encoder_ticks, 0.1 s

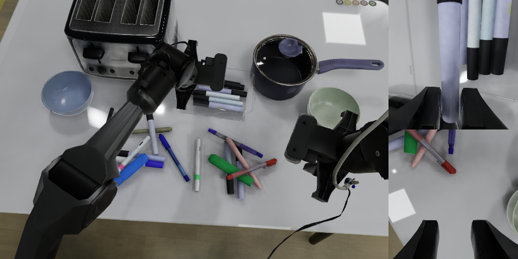R joints 11 79 -70 0 67 -54, 294 -236 183, 24 5 -97, 90 -38 20, 26. L joints -31 148 -143 8 64 63, 530 2 91, 47 -16 -87, -85 16 -49, 15. Camera 111 -14 692, 42 1 -91, 3 -100 0
2169,2947,1248,2044,2805,1434,26,1701,3728,426,2141,2773,2770,15

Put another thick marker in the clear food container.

2169,2947,1248,2044,2805,1434,27,1707,3736,412,2138,2734,2783,0
